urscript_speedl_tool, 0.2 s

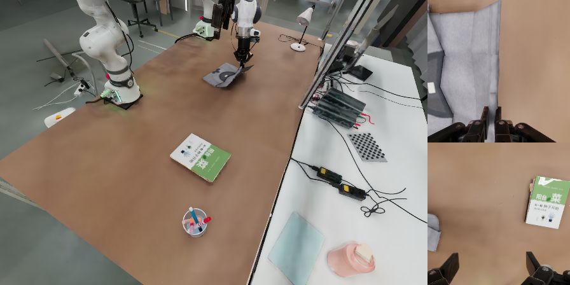R 46 292 713, -4 100 1, -36 0 -93, 87. L 231 645 1115, 8 97 -24, 77 -21 -60, 11. Camera 777, 5 80 59, 100 -7 0

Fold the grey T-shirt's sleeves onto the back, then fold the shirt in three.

speedl(in_tool([0.000, 0.000, 0.000, 0.00, 0.00, 0.00]), a=5) # right
rq_move(0) # right
speedl(in_tool([-0.015, -0.100, -0.096, -0.19, -0.03, 0.03]), a=5) # left
rq_move(255) # left
